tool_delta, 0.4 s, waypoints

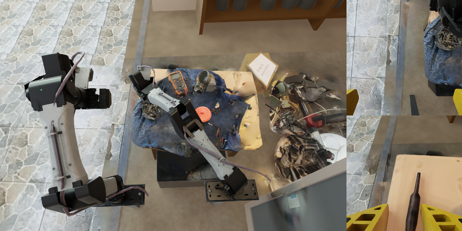R -152 909 701, -2 55 83, 100 0 3, 31. L -285 594 373, -2 88 47, 100 1 3, 94. Camera 910, -1 89 47, 100 1 0

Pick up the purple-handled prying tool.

R486511512499496497469 L500500500
